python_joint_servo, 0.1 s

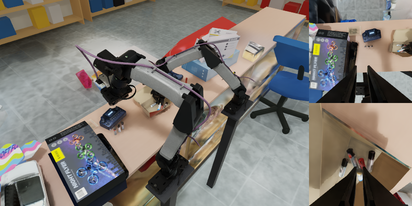R joints 44 135 109 -65 0 114, 323 2 28, -1 -1 -100, -94 -34 2, 13. L joints 12 75 90 -80 6 12, 273 352 294, 44 -1 -90, -2 -100 0, 23. Camera -289 714 857, 51 -55 -66, -73 -68 0
right.servo_j([0.766, 2.352, 1.897, -1.131, -0.003, 1.991])
right.gripper.move(0.013)
left.servo_j([0.218, 1.308, 1.564, -1.388, 0.105, 0.217])
left.gripper.move(0.023)

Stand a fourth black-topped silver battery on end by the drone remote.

right.servo_j([0.777, 2.369, 1.987, -1.215, -0.009, 1.978])
right.gripper.move(0.000)
